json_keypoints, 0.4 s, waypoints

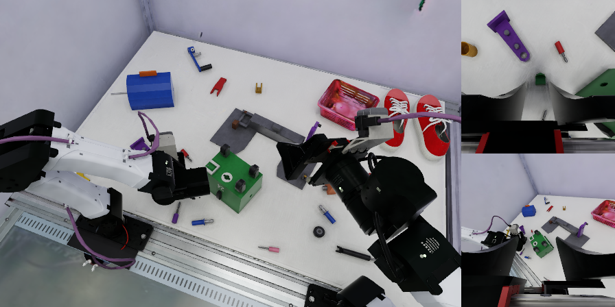R 192 -89 323, 74 67 -8, 59 -71 -38, 88. L 170 225 27, 64 40 -65, 51 -86 -3, 50. Camera -153 -67 800, 50 17 -85, 33 -94 1
{"right": {"points": [103.4, -168.4, 332.9, 160.4, -50.2, 343.3, 224.5, -126.9, 302.3]}, "left": {"points": [93.5, 177.1, 105.1, 188.3, 195.0, 25.6, 152.7, 255.4, 27.7]}}

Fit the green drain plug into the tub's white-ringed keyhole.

{"right": {"points": [103.4, -168.4, 333.0, 160.5, -50.3, 343.5, 224.5, -126.9, 302.4]}, "left": {"points": [100.7, 177.5, 102.1, 197.1, 192.9, 24.1, 162.7, 254.0, 25.1]}}
